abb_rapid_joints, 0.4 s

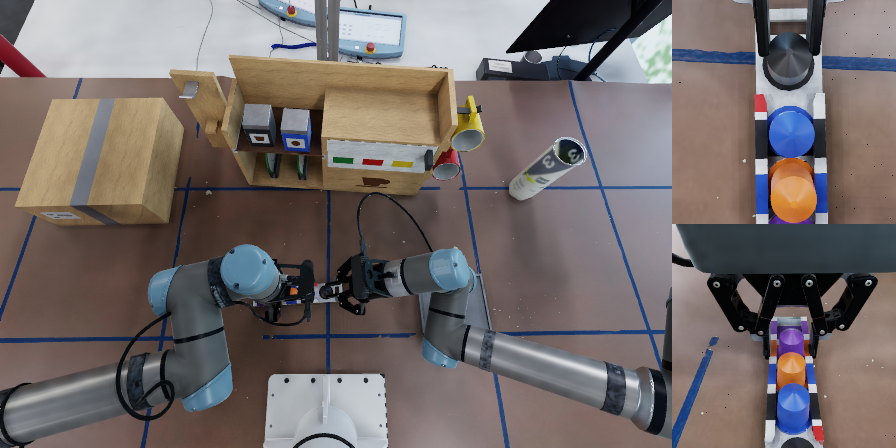R joints 20 -62 76 -10 111 0, 308 -14 36, -3 75 -66, 100 4 0, 25. L joints -19 -120 -99 -96 -103 10, 301 119 17, -1 0 -100, -100 -4 1, 47. Camera 196 -10 811, 34 -2 -94, -2 -100 2
T_ROB_R: MoveAbsJ [19.9,-61.9,75.7,-9.9,110.5,-0.4], vmax, fine, tool0;
T_ROB_R: g_MoveTo 24.8;
T_ROB_L: MoveAbsJ [-18.6,-119.8,-98.9,-95.9,-102.9,9.8], vmax, fine, tool0;
T_ROB_L: g_MoveTo 47.2;

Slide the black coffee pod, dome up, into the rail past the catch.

T_ROB_R: MoveAbsJ [19.1,-59.1,74.6,-12.9,109.8,-0.8], vmax, fine, tool0;
T_ROB_R: g_MoveTo 0.0;
T_ROB_L: g_MoveTo 6.7;
